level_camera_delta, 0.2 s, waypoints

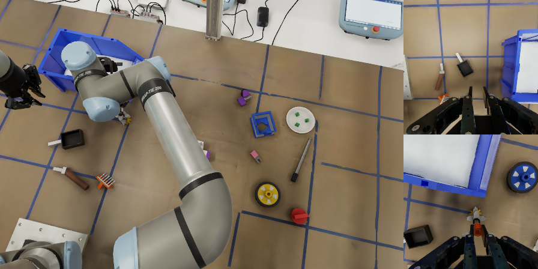R -299 850 372, 0 100 -1, 100 0 1, 18. L -479 702 337, 0 100 1, 22 -1 97, 22. Camera 972, 0 95 31, 100 0 0

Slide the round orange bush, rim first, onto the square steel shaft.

R501505500500500500482 L500500500500500500499
